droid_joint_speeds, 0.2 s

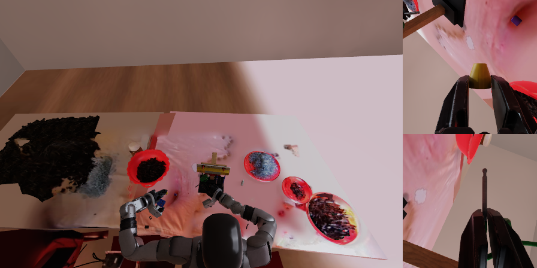R joints -53 -33 67 -2 -52 15 2, 333 73 141, 61 78 -16, -16 32 93, 4. L joints 1 79 21 14 65 -68 6, 270 263 150, 64 -49 -59, -10 71 -70, 19. Camera -116 58 1077, 65 3 -76, 6 -100 1

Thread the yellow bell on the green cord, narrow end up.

[0.30, 0.19, -0.41, 0.31, 0.62, -0.63, -0.52, 1.00, -0.10, -0.25, 0.26, -0.83, -0.09, 0.51, -0.38, 0.91]
